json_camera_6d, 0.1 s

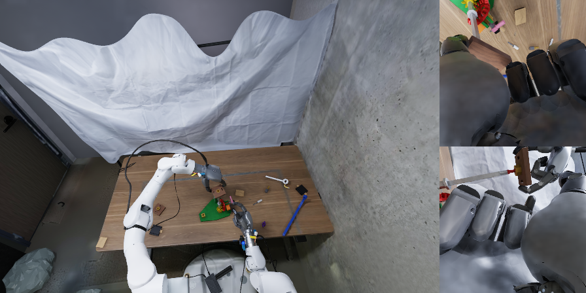R 74 328 1090, -81 -56 -13, -8 34 -94, 42, tips -73 -140 221, -72 -192 222, -31 -144 124, -10 -148 121, 4 -150 111. L -25 231 1160, 3 64 77, 90 -35 26, 63, tips -60 126 229, -59 203 230, -23 143 133, -4 147 129, 11 154 118. Camera 1311, -3 -66 -75
{"right": {"position": [0.074, 0.328, 1.090], "rotation": [-0.573, 0.752, 0.324, -0.084, 0.339, -0.937], "gripper": 0.042, "thumb": [-0.073, -0.140, 0.221], "index": [-0.072, -0.192, 0.222], "middle": [-0.031, -0.144, 0.124], "ring": [-0.010, -0.148, 0.121], "little": [0.004, -0.150, 0.111]}, "left": {"position": [-0.025, 0.231, 1.160], "rotation": [-0.437, -0.681, 0.587, 0.899, -0.351, 0.262], "gripper": 0.063, "thumb": [-0.060, 0.126, 0.229], "index": [-0.059, 0.203, 0.230], "middle": [-0.023, 0.143, 0.133], "ring": [-0.004, 0.147, 0.129], "little": [0.011, 0.154, 0.118]}}

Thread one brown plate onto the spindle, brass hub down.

{"right": {"position": [0.074, 0.328, 1.091], "rotation": [-0.573, 0.752, 0.324, -0.085, 0.339, -0.937], "gripper": 0.045, "thumb": [-0.073, -0.140, 0.220], "index": [-0.072, -0.192, 0.222], "middle": [-0.031, -0.144, 0.124], "ring": [-0.010, -0.148, 0.122], "little": [0.004, -0.150, 0.111]}, "left": {"position": [-0.026, 0.233, 1.164], "rotation": [-0.438, -0.680, 0.588, 0.898, -0.354, 0.260], "gripper": 0.020, "thumb": [-0.060, 0.126, 0.229], "index": [-0.059, 0.203, 0.230], "middle": [-0.023, 0.143, 0.133], "ring": [-0.004, 0.147, 0.129], "little": [0.011, 0.155, 0.117]}}
